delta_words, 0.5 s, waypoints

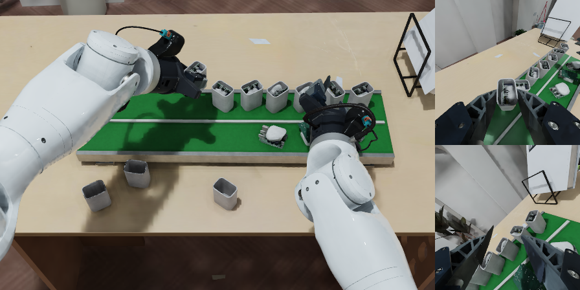R 202 737 626, 16 27 95, 69 65 -30, 51. L -61 738 670, 50 67 55, 74 0 -67, 30. Camera 869, -2 82 57, 100 2 0

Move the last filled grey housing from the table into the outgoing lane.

R left 12 up 5 near 6 tipnear 4 cw 8 tipleft 11 open 1 L left 2 down 38 away 2 ccw 1 close 30
